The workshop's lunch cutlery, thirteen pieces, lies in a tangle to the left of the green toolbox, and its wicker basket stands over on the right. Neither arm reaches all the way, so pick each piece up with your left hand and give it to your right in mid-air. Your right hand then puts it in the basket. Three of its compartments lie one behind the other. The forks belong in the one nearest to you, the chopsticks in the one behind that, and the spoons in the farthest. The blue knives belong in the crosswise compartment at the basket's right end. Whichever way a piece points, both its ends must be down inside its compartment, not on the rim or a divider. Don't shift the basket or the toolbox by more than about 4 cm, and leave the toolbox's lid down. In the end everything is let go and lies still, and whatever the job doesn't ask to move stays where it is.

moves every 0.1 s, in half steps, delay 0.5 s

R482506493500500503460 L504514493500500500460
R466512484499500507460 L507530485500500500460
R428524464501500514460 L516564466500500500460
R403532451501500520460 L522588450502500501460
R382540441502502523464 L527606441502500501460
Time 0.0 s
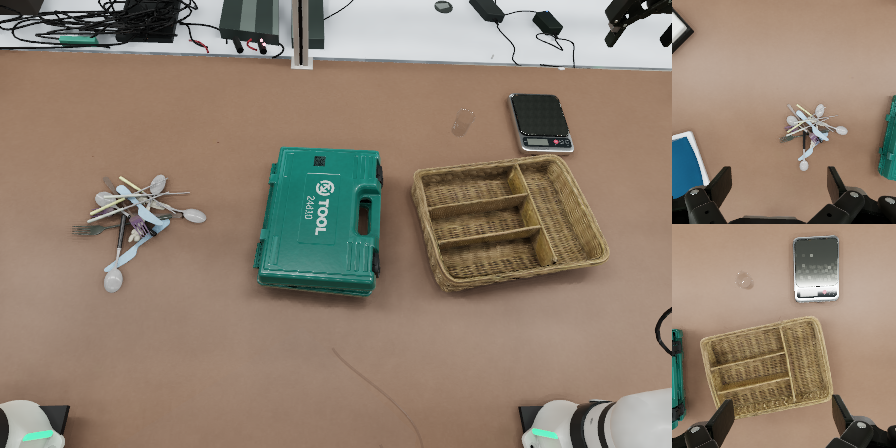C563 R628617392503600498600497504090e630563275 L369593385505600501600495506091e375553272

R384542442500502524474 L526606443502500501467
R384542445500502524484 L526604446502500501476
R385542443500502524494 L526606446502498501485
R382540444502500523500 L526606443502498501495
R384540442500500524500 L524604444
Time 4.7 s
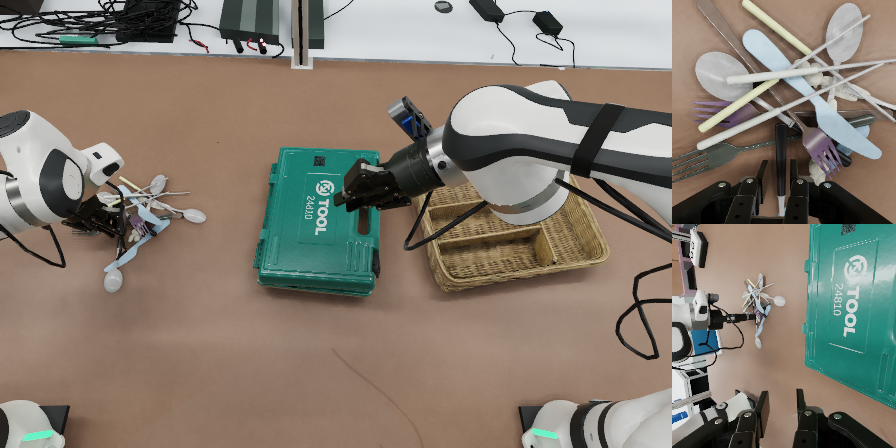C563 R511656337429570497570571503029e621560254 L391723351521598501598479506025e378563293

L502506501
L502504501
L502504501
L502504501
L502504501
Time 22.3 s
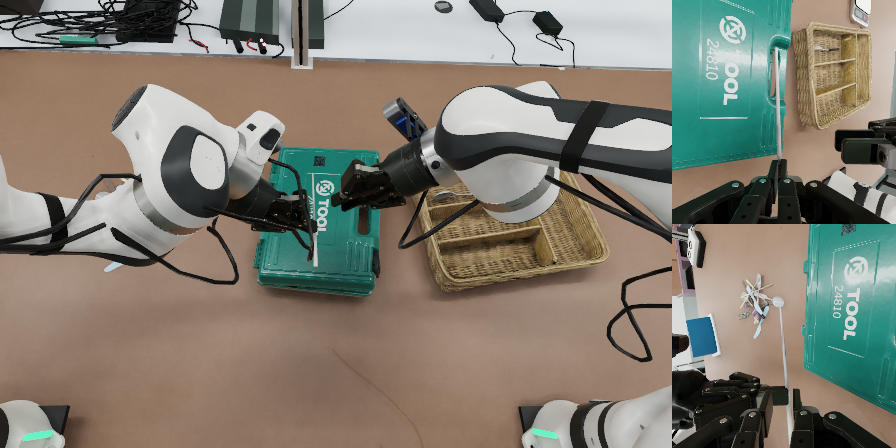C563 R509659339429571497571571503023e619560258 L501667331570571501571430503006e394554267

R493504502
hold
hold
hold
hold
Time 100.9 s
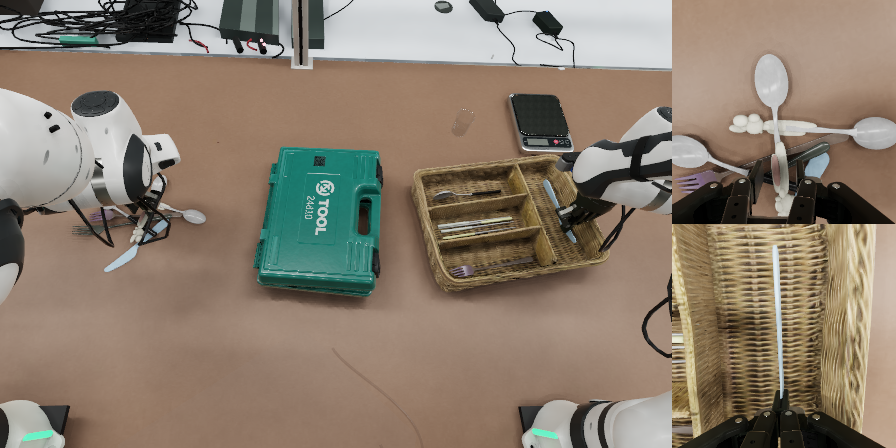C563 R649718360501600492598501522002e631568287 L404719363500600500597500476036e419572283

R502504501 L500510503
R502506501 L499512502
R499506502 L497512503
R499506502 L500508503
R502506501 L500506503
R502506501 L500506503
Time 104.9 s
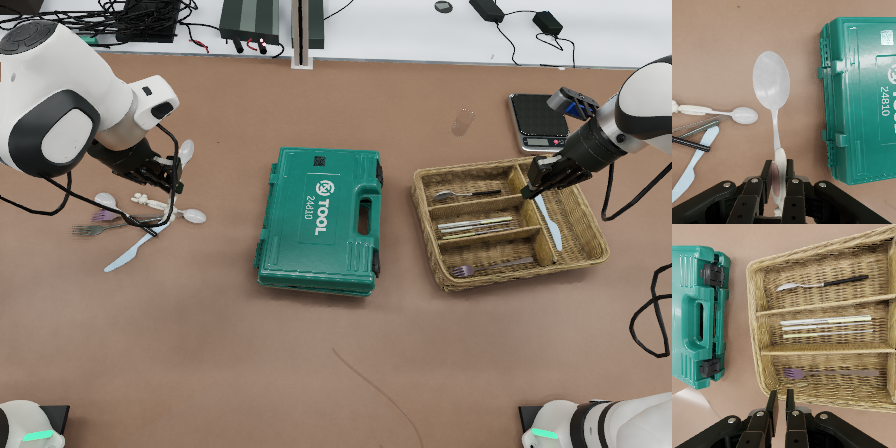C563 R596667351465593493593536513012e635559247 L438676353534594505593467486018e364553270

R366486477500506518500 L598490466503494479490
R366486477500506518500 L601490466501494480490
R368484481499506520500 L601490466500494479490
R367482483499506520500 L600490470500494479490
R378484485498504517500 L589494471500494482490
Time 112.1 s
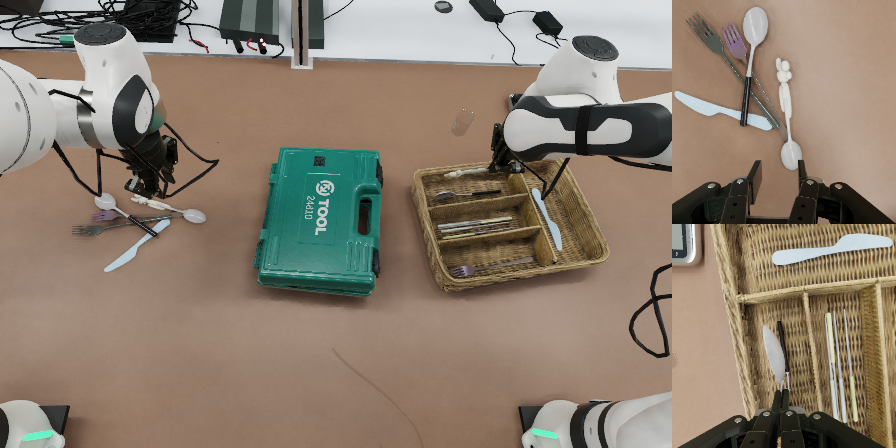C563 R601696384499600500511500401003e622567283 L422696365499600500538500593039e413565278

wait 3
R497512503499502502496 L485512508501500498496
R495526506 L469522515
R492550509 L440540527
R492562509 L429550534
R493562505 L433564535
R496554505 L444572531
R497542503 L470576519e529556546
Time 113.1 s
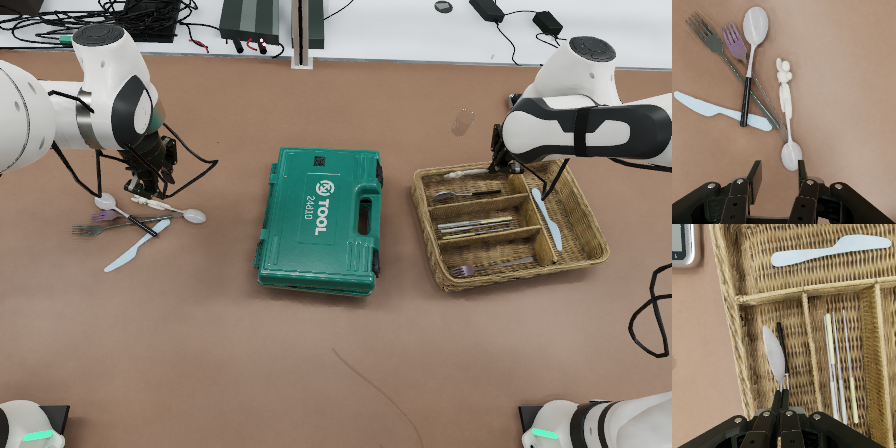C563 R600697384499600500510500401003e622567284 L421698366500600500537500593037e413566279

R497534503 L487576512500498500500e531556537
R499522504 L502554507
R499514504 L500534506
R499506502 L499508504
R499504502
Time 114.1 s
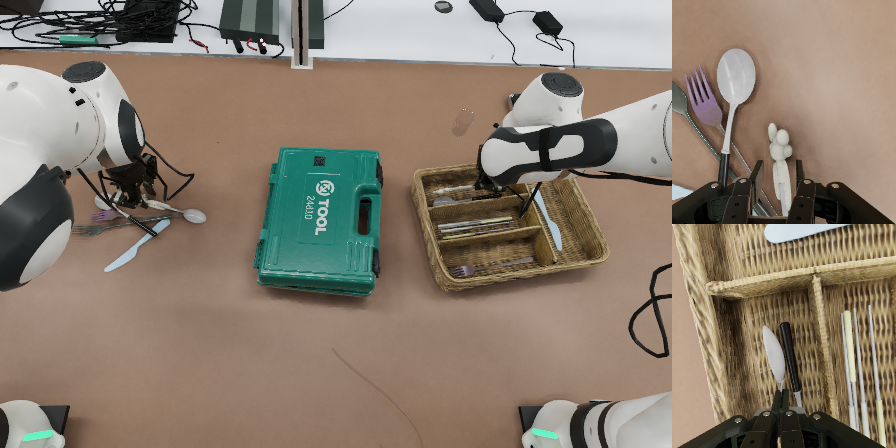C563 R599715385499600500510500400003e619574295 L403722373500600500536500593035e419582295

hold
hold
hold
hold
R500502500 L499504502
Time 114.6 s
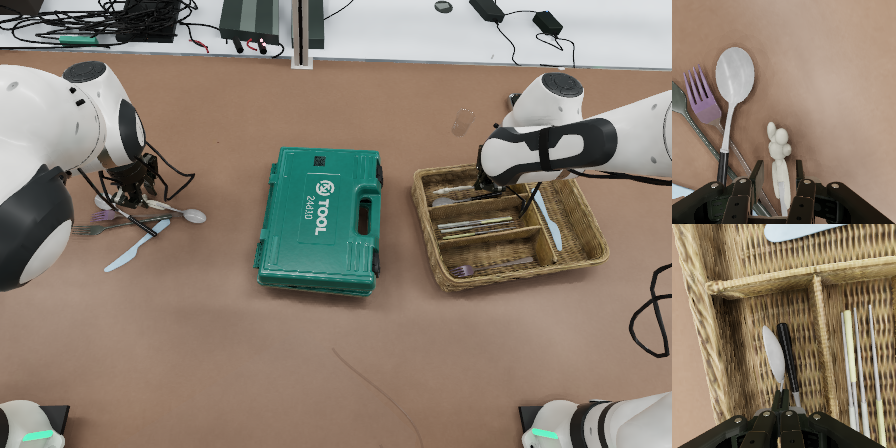C563 R599715385498600500510500401003e619574295 L403722373500600500537500593035e419582295

R500506500 L500506500
R500508500 L500508500
R499508502 L500508500
R499504502 L500506500
R500504500 L500506500
L502506501
R500504500 L500506500
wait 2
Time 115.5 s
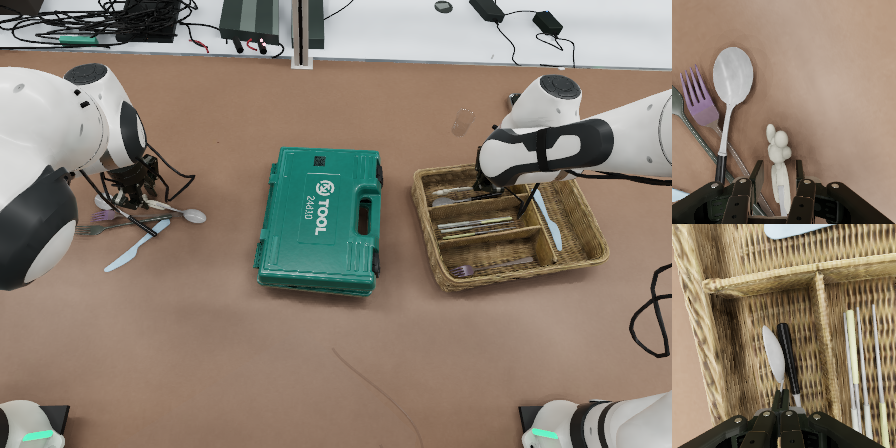C563 R599717385498600499510500401003e619575296 L403724374500600500537500593035e420583296

hold
hold
R500500500502502501514 L500500500500500500466
R500500500502502501510 L500500500500500500466
R501500498500500500509 L500500500500500500469
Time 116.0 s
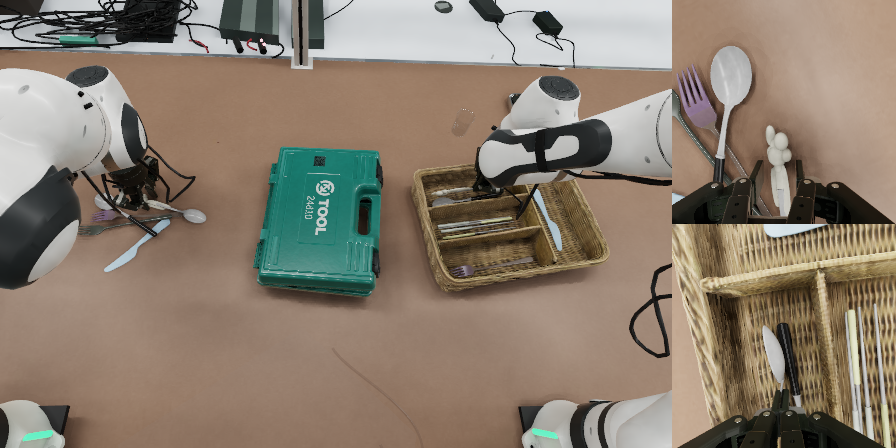C563 R599718385498600499510500401003e618575297 L403725374500600500537500593035e420584296

L500500500500500500479
R501480498 L500480500500500500481
R500460500 L500460500500500500481
R501412498 L500410497500500500481
R501382496 L500378494
R492362491506480508500 L507358492505516494490
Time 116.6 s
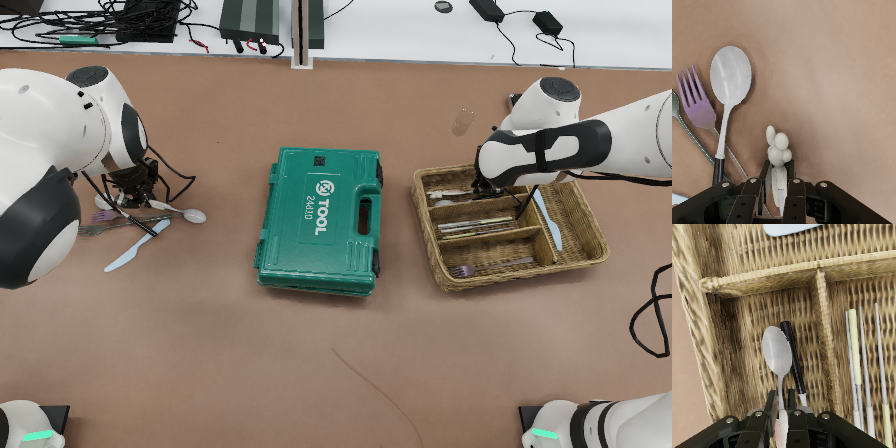C563 R599718385498600500510500400013e619574295 L403725374500600500537500593019e419582295

R482366487515460516500 L511360491512530486490e429410420
R455386469519456524500 L543376481517536480490e413416417
R431400454517456523500 L572392475520538480490
R398430441517454523500 L610428471521538481490
R386454436520454523500 L621456464520538480490
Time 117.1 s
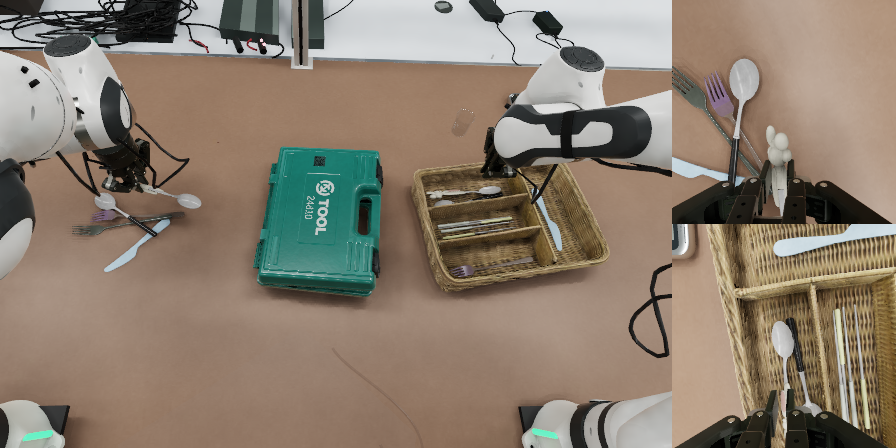C563 R598694385496600502516502401013e622567282 L404702375502600503542497591019e411570286

R383474431520454523500 L627478466518538482490
R383476434520454523500 L632482469520536480490
R383474434519454524500 L634482470520538480490
R383476436519454524500 L635482469518538479490
R383478434520456523500 L634482470518538479490
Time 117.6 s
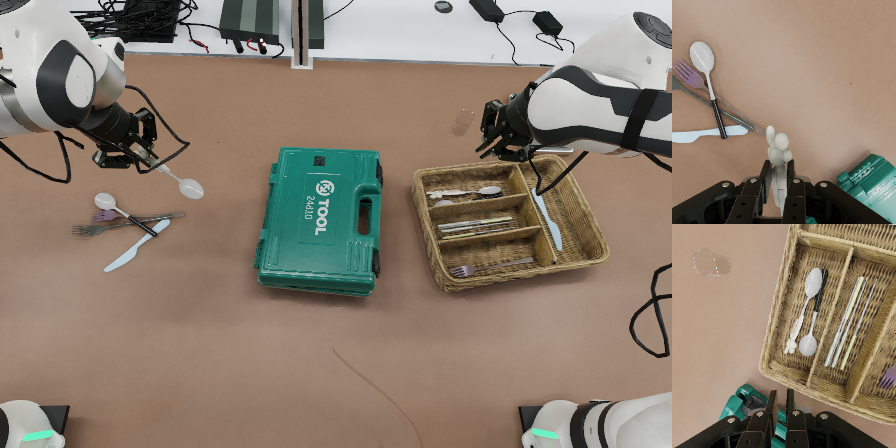C563 R581671376475596512550523417013e627560262 L423678370523596515566474570019e391554271

R382476435520456523500 L634482473521538479490
R380474434520454523500 L635482471521538479490
R383474436517454523500 L633480472518538479490
R394478445514460520500 L620482477516534482490e566518478
R406482453514466517500 L606486481514530483490e564520478
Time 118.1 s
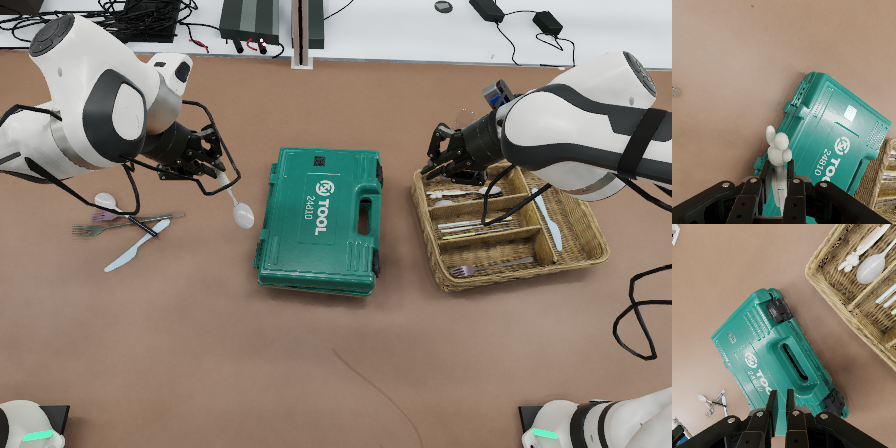C563 R545663356449585511574551456013e627559253 L462671361549585518579448532019e391553267

R437488469511476512500 L573490486510520488490
R460492482506486508500 L542494494507512492490
R487500497502494504500 L511496499503506497490
R496500499 L506498500
hold
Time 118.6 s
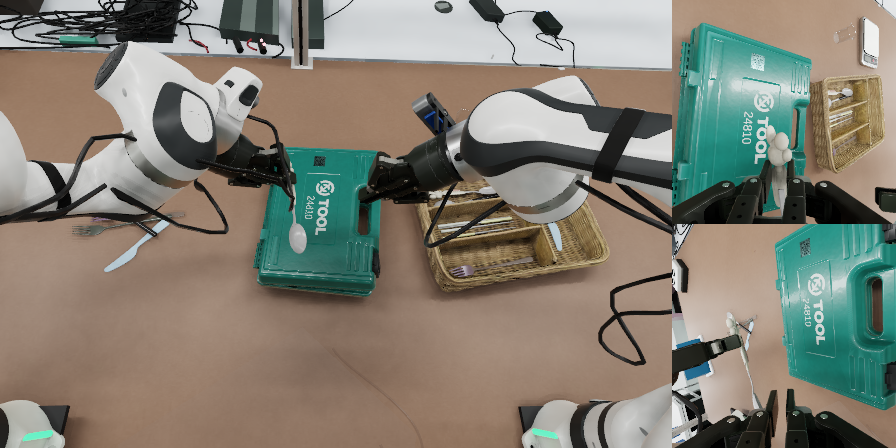C563 R519657340433574501574567493013e625559254 L492667354566574513574433499019e402556264

hold
hold
R489510509500502500515
R477518517503504500515
R458538524503506500513
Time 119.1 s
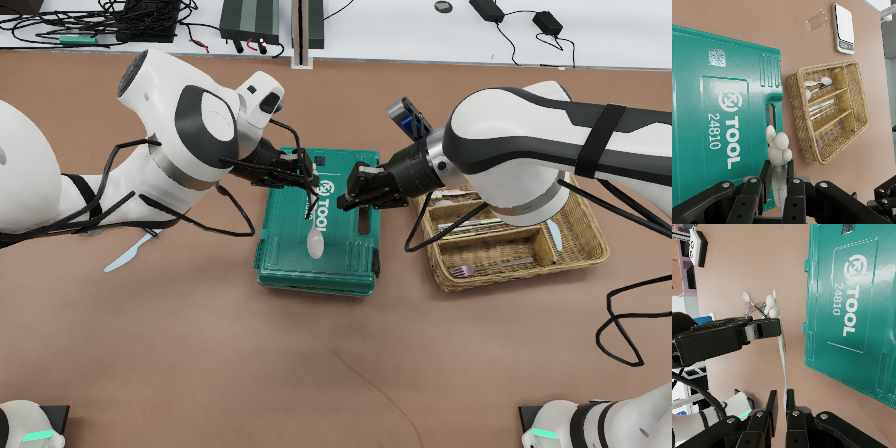C563 R512656336429571497571571503013e623560256 L500665352571570511571430490019e407558262

R445548524504508501500
R450546518
R458536509
R476520503
R485512503
R494506500
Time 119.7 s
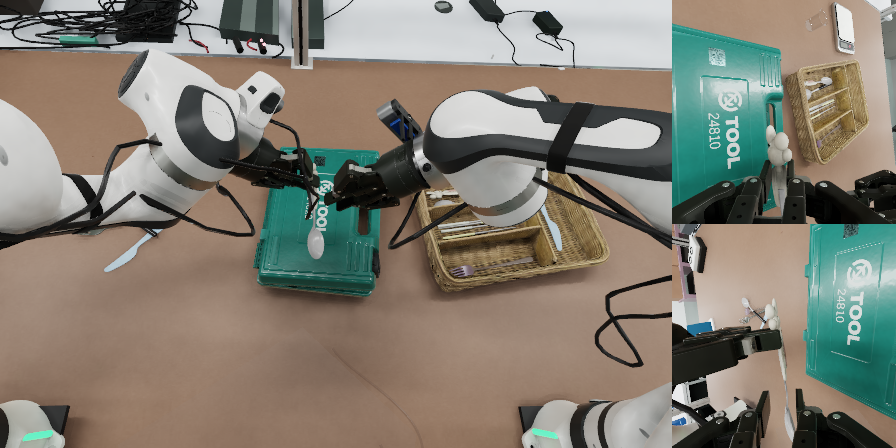C563 R506661340429571500571571502028e618561260 L500666352571570510571430490019e408558262

R496502502
hold
hold
R499502502500500500472
R499502502500500500472
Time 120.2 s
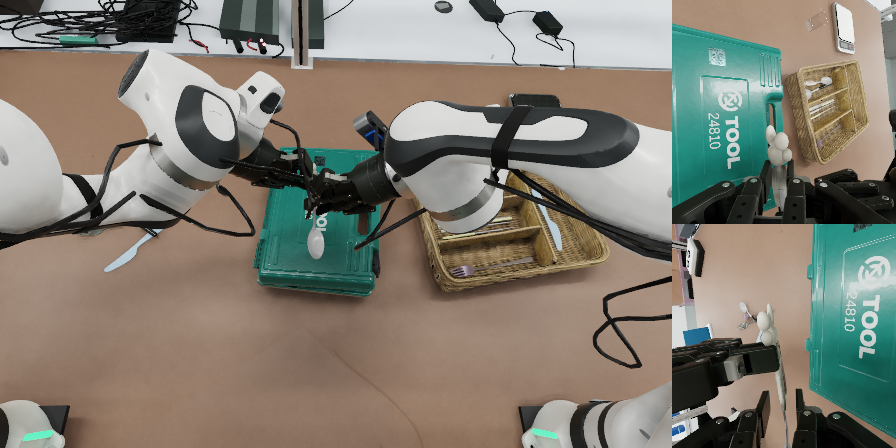C563 R498668341429570502570571501028e611563267 L500666352571570510571430490019e408558262

R500502503500500500475
R502500501500500500485
R500500500500500500493
R500500500500500500494
R500500500500500500494
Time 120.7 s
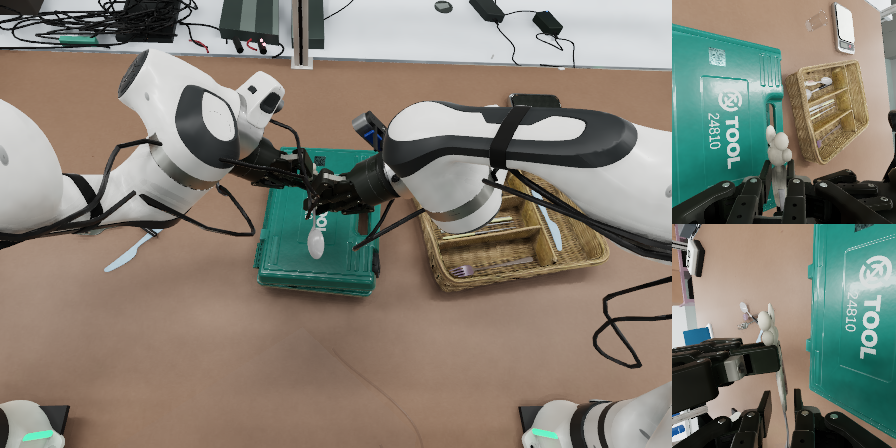C563 R498668341429570502570571501020e611563267 L500666352571570510571430490019e408558262

hold
L501500498500500500516
R502500501 L501500498500500500516
L487486497500500500516
L471472496500500500508
R516500506 L424454493496492505500
R531500513 L397450491492486509500
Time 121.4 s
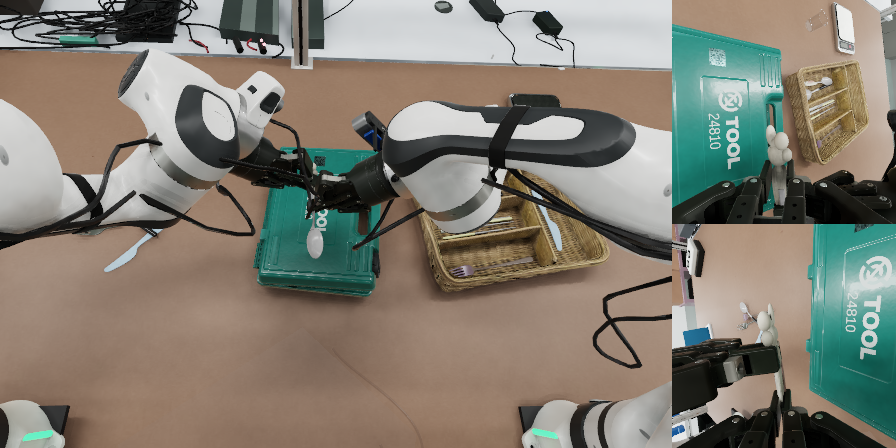C563 R498668341429570502570571501006e610563267 L500666352571570510571430490019e407557262

R528498511 L425466489495492506500
R557498520492514493494 L419508499488482514500
R588504533486528485494 L393550508482464527500
R620508545483540480494 L367560507480458533500
R617508545481544479494 L369550508481460526500
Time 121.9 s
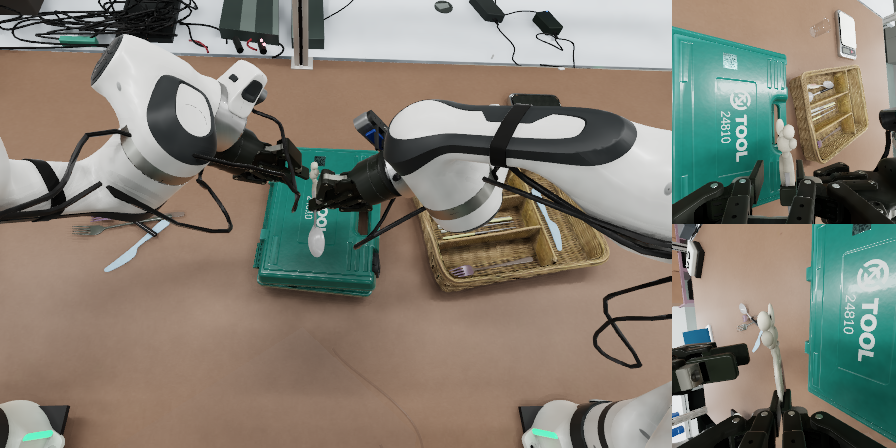C563 R500668343429570502570571501006e611563267 L491659352569572512572431495035e396554264

R611516546481546476494 L370556510479460527500
R610520544478548476494 L377560508480460530500
R616522547478548476494 L376560509480460530500
R614526545478546476494 L375558511479460527500e518504513
R610530544480546477494 L375558511479462527500
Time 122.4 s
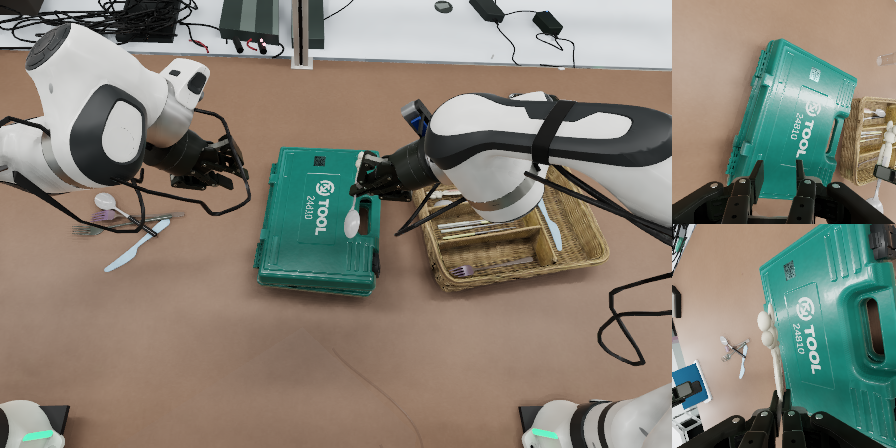C563 R521669352437577510574563477006e617561264 L463666353551584517580446526035e377551267

R610536544480548477494 L375558514481462528500
R608542546478548476494 L392552512482466527500
R606544546478546476494 L404546510483470523500
R603546549480546477494 L438528507488478514500
R603550546480548477494 L459518507493488508500e548516512
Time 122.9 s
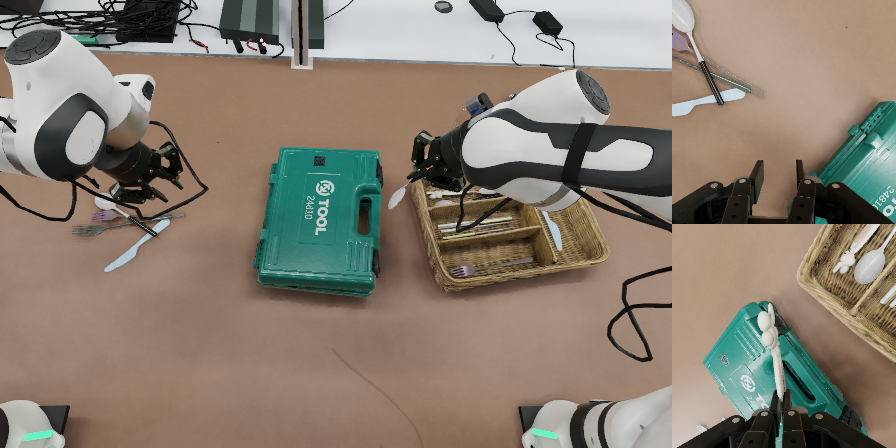C563 R554676366463592516562537431006e622561264 L425684355519598511571479567035e381552269

R589548540481542479494 L489506501e526508501
R578542538482536482494
R550528525489526488494
R531516516494514492494
R510504503498506496494
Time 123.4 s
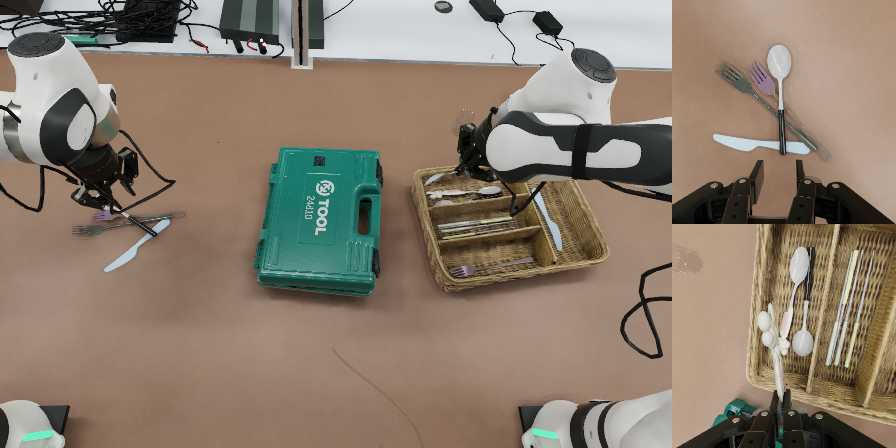C563 R579687377486599510533514407006e622563272 L404694357501600501554499584035e393556274

R504500501
hold
hold
hold
hold
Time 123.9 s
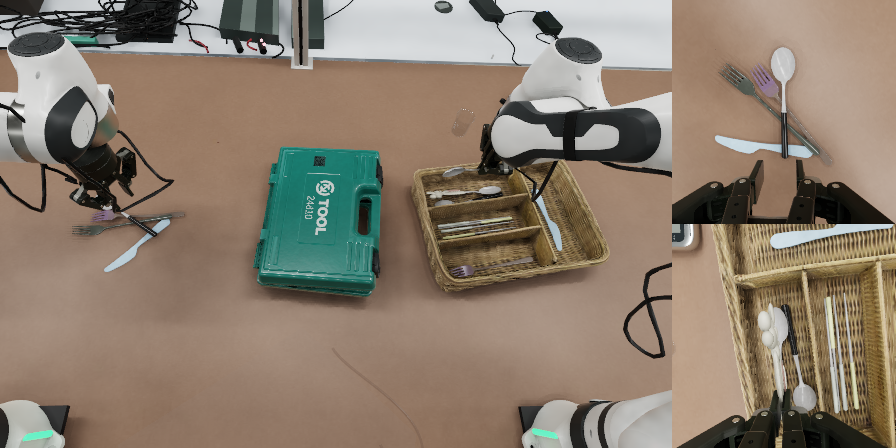C563 R594696383499600500510500401006e621567283 L403694357500600500554500584035e396557274

hold
hold
R499518502 L489518506500500500489
R497536503500500497494 L480536514500500500489
R498560506 L466572524500500500492
R498570506 L468592528
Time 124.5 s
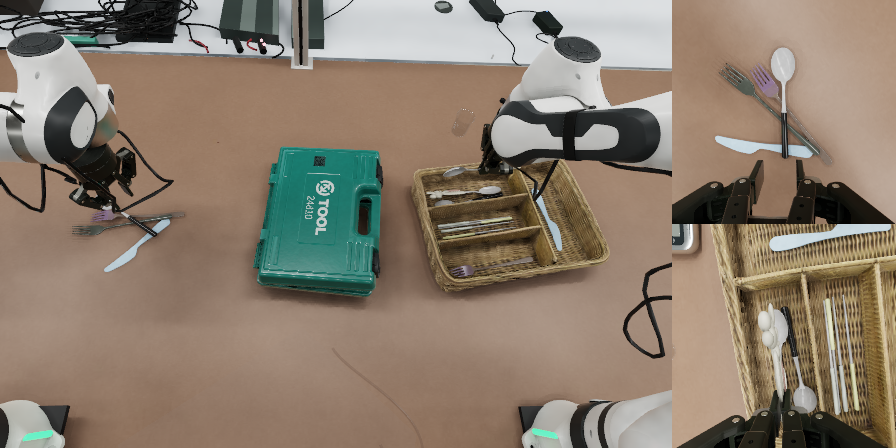C563 R595696383499600500510500400006e620567283 L403694357500600500554500584035e397557275

R500560503 L478596523
R499546502 L493584515
R499524502 L505552507e535538527
R500516500 L500534503e525528517
R500508500 L503512503
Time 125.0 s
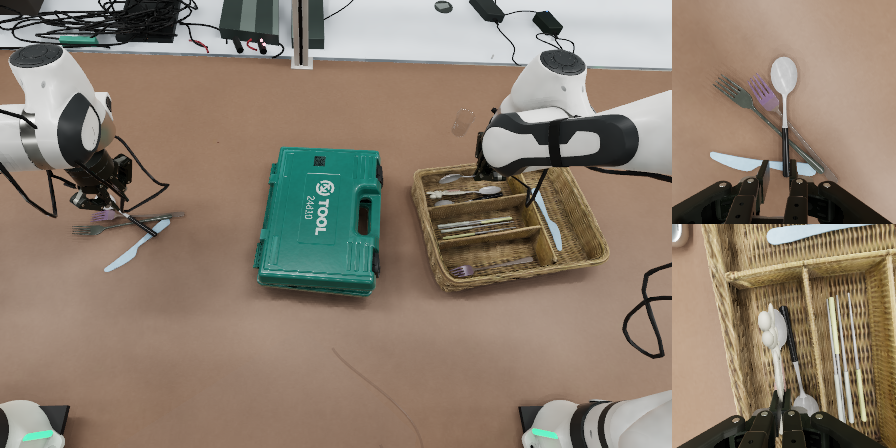C563 R594705384501600500510499400006e618570288 L397704359500600500554500584024e403562280

L503504503
hold
hold
hold
hold
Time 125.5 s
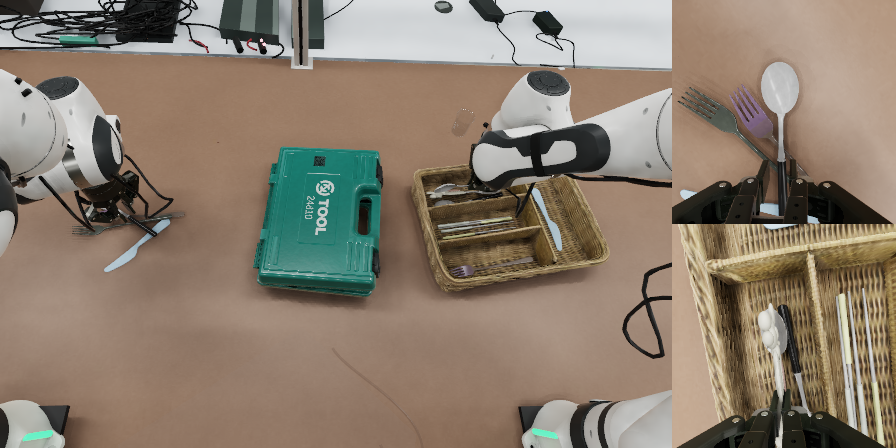C563 R595714384501600500510500400006e616573293 L395720361500600500554500584024e413573290

hold
hold
hold
hold
hold
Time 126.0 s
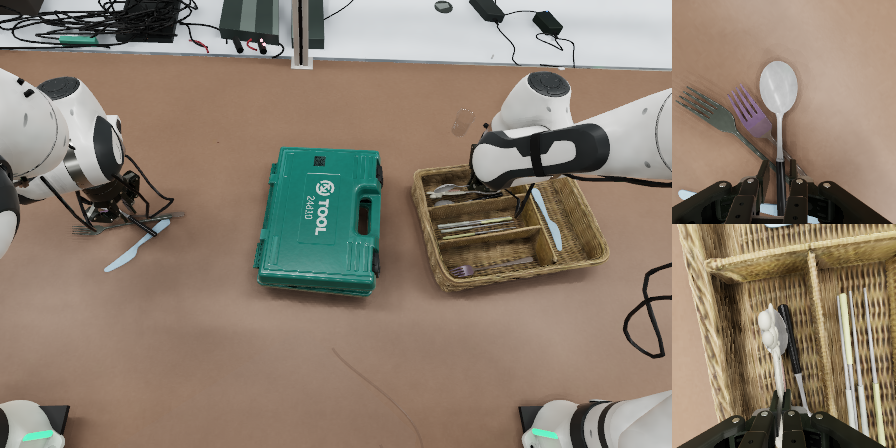C563 R594714384501600500510500400006e616573294 L395720362501600500554500584024e413573291

R500502500 L500504500
R500506500 L500510500
R500508500 L500512500
R499508502 L499510502
R499508502 L499506502
R499506502 L500506503
R500506503 L500506503
R500506503 L499506502
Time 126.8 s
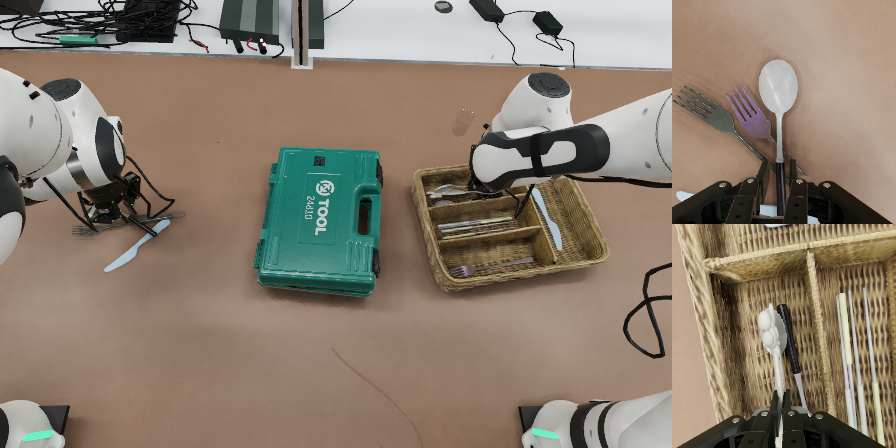C563 R594715384501600500510500400006e616574294 L395722361501600499554500584024e414574291

R500504503 L498506499
R499504502 L498506499
R500500500 L500500500
hold
hold
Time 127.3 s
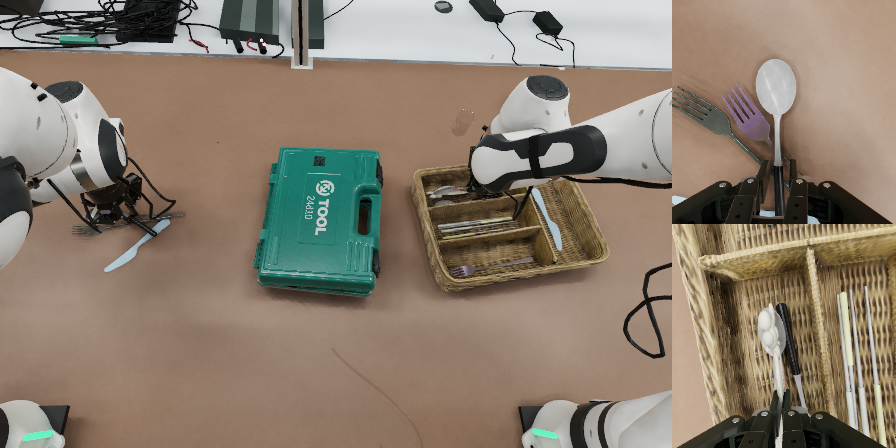C563 R594716383501600500510500400006e616574294 L395723362501600500554500584024e414575292

hold
R500500500500500500514 L500500500500500500477
R500500500500500500510 L500500500500500500477
R500500500500500500510 L498500499500500500480
L497502497500500500490
R500482500 L498484499500500500492
R500466500 L500464497500500500492
R500426497 L501418498500500500492
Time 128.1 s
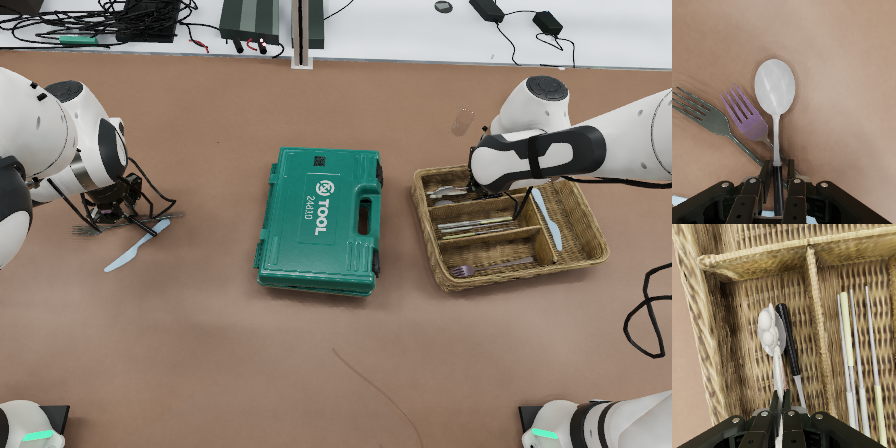C563 R594716383501600500510500400011e616574294 L396723362501600500554500584016e414575292

R501400496 L501384496
R497380495505486504500 L505366494502508491492
R491382492509472511500 L508368494506518484492
R471396478513464519500 L539382489509524481492e369432429
R453404465514458520500 L566394485510526479492e330452446
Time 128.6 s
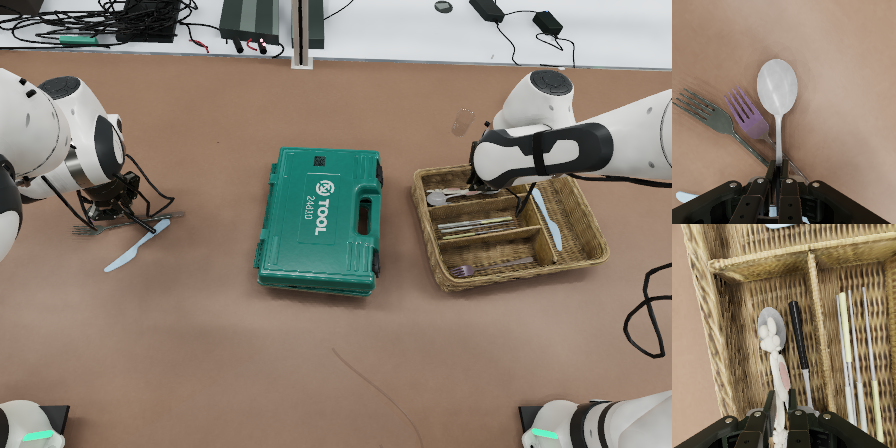C563 R594709384500600501510501400016e618571289 L396716363500600500554499584009e409570287

R427422453517456520500 L604428484510528479492
R412440446516458522500 L610450489511526478492
R402464442516458522500 L621480485510526479492e474502506
R401476444517458520500 L635488487511528478492e497504516
R401480441517458520500 L628486486511528475492
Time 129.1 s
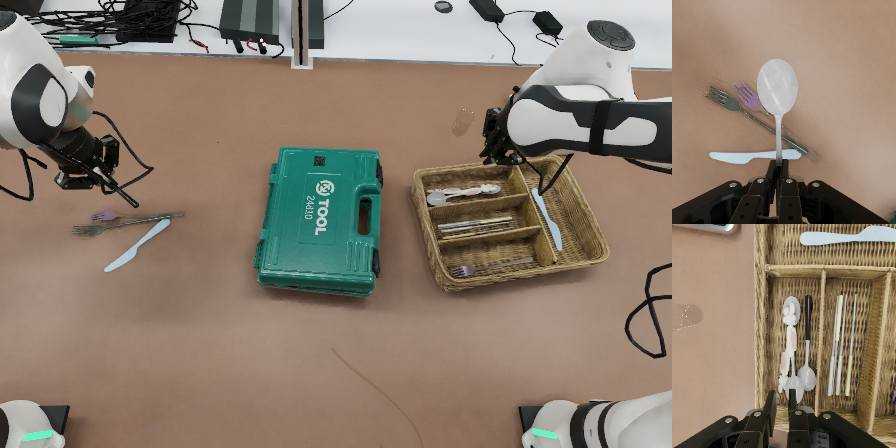C563 R590681382490599508531511406016e624563272 L402686362513599505565488575009e388554273

R399480439516458522500 L617484490510528477492
R399478442516460522500 L627484488510526477492
R399478442516460522500 L631484489510526477492
R398478441517458520500 L623486492511528478492
R399478442519458521500 L623486489510528477492e478528571
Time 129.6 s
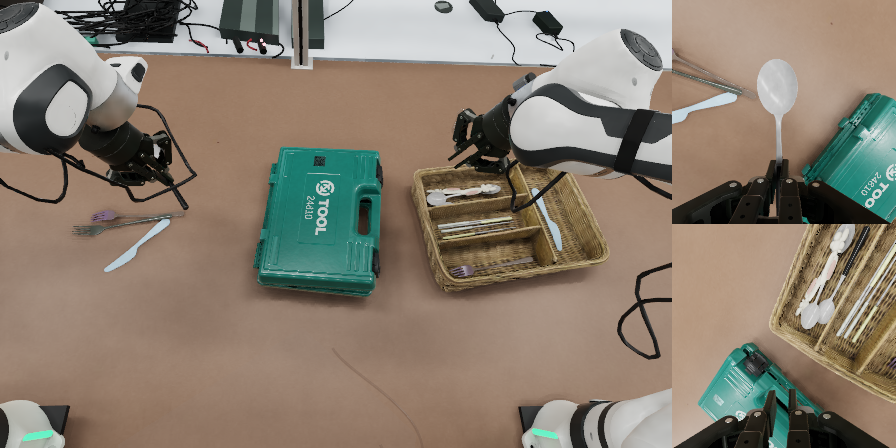C563 R565668368467593514562532429016e627559257 L434676358534594509578467553009e372552271

R399476442516458522500 L624486491511528475492
R398478444516458522500 L621486494510528477492
R409480453513462519500 L613486492509524481492
R417484458513468516500 L602488492507522482492
R447490470509478511500 L564496497505514488492
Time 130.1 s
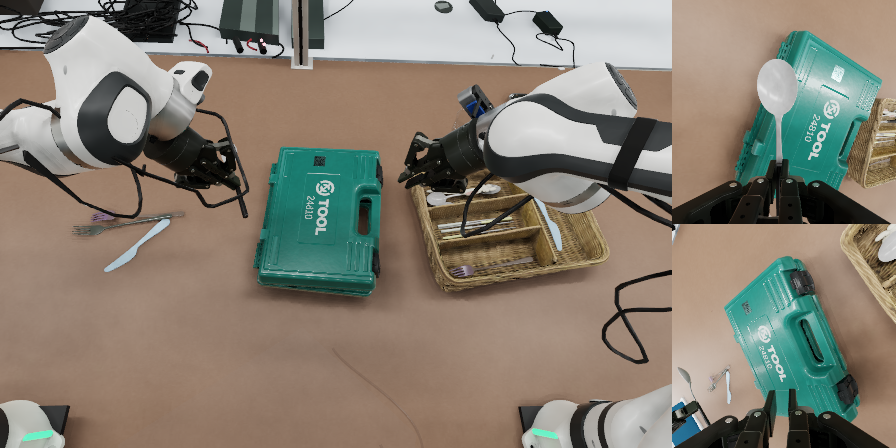C563 R538662352446583510576554464016e628559253 L467671354554584506580447528009e376555278

R466492481505486507500 L538500501504508493492
R488498495500494503500 L512502505
R494500500 L506502500
L499504502
L497504500
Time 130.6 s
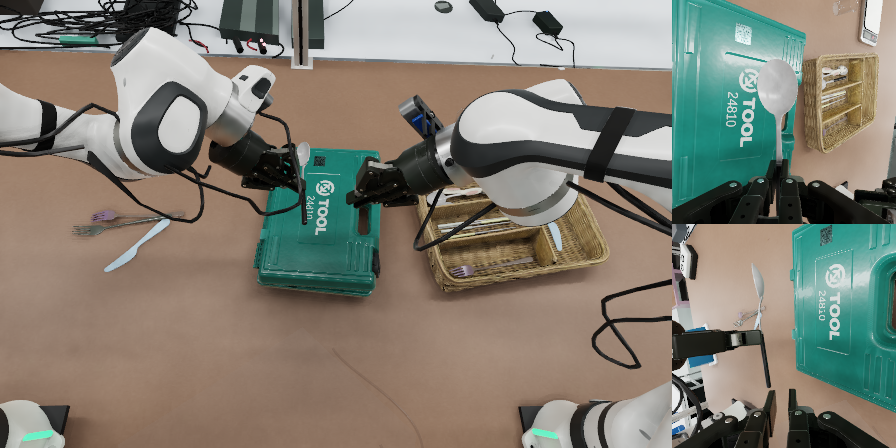C563 R513656337430572499572570500016e625559255 L498667351570571498571430505009e375564296

hold
hold
hold
hold
hold
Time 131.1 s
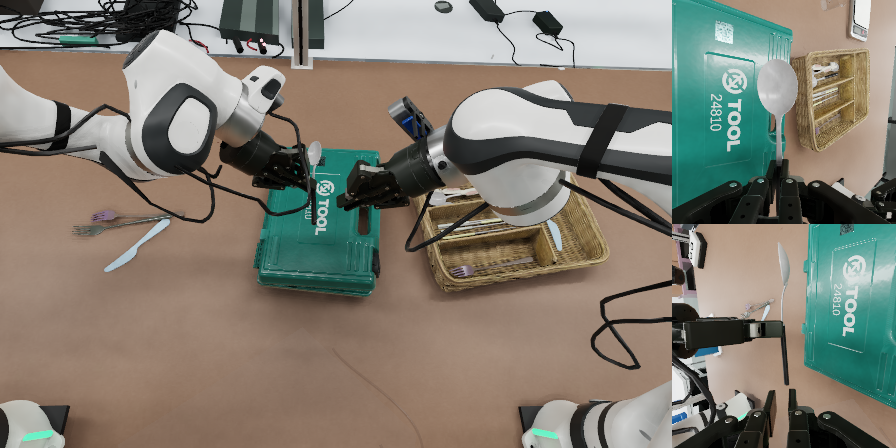C563 R512656337429571497571571502016e623560256 L500667351571571498571429503009e375566298

hold
R489510509500500500510
R480520517500500500510
R462540526502500501508
R452550525
R453546515
R462534507
R477516502
R487510500
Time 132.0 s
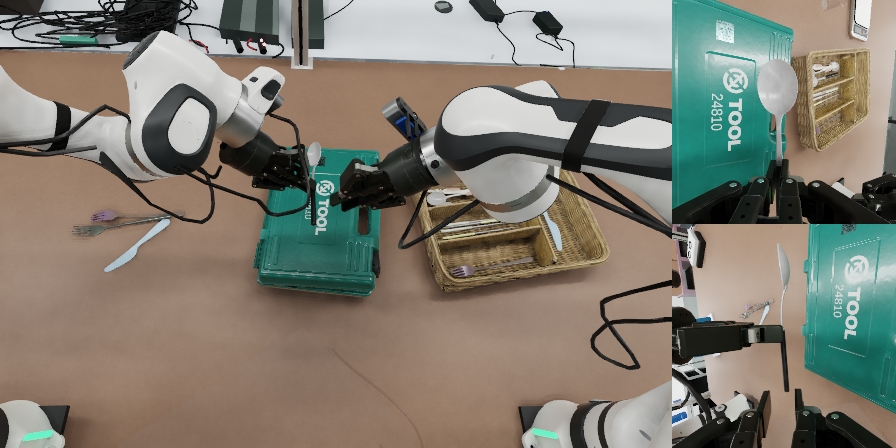C563 R508660339429571497570571502026e619561260 L500667351571571498571429503009e375566298

R496504502
hold
hold
hold
R502500501501500498473
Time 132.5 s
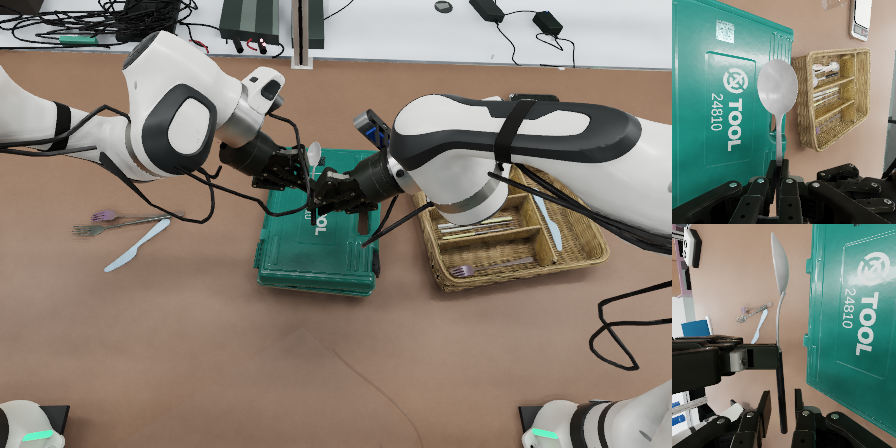C563 R500668341429570497570571502026e611563268 L500667351571571498571429503009e375566298

R500500500500500500473
R500500500500500500477
R500500500500500500487
R502502501500500500493
R502502501500500500494
R502502501500500500494
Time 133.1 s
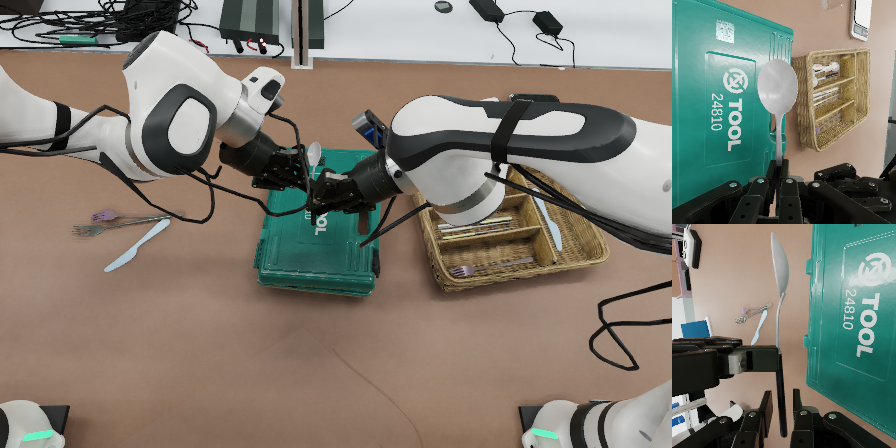C563 R499668341429570497570571503018e610563268 L500667351571571498571429503009e375566298

hold
L502500501500500500516
L500500503500500500516
L487486502500500500515
R496496499 L473474501500500500506
R512494508 L433456501502506504500
R534498516 L405446497503512508500
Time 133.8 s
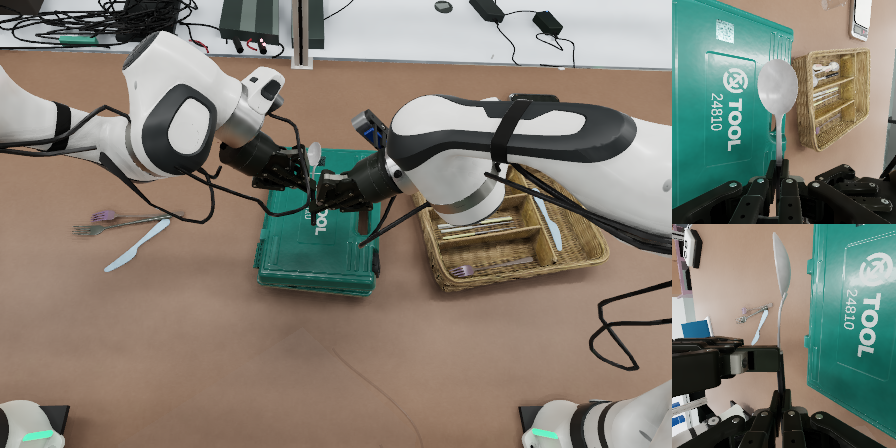C563 R499668341429570497570571503006e610563268 L500667351571571498571429503009e375566298

R573502534492516491493 L379476499510526513500
R598504545486532483493 L372512498516538519500
R609508549482544474493 L374542499516540522500
R607512547481548473493 L378544501516540522500
R609522551479550472493 L379548499516540522500
